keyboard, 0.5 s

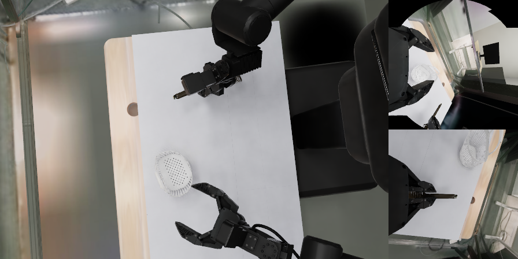R 17 943 194, -34 94 -8, -39 -7 92, 16. L -29 802 -131, -80 50 33, 41 6 91, 93. Camera 1031, 0 100 7, 100 0 0

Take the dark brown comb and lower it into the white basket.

R> a8 r13 s13 k1 q18 j7 x16 L> d13 f5 w40 k1 e13 j4 x13
